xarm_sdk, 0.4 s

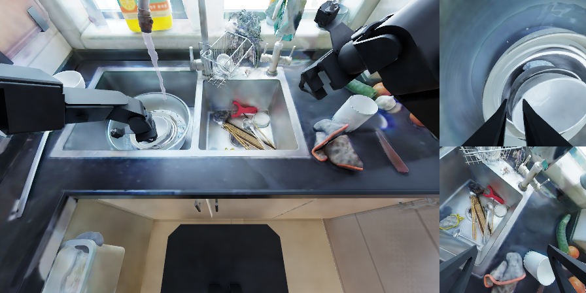R 560 -213 403, 61 5 -79, 51 -79 34, 99. L 574 294 95, 7 4 -100, 94 33 9, 21. Base. Camera 217 24 655, 50 0 -87, 0 -100 0
right.set_servo_cartesian([559.7, -212.6, 402.9, 156.7, -30.3, 45.3])
right.set_gripper_position(846)
left.set_servo_cartesian([574.1, 293.6, 94.9, 175.1, -1.0, 109.1])
left.set_gripper_position(183)
base.move(0.0, 0.0, 0.0)

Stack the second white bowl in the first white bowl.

right.set_servo_cartesian([559.8, -212.7, 402.8, 156.7, -30.3, 45.2])
right.set_gripper_position(844)
left.set_servo_cartesian([575.8, 286.6, 94.1, 175.1, -0.8, 108.7])
left.set_gripper_position(195)
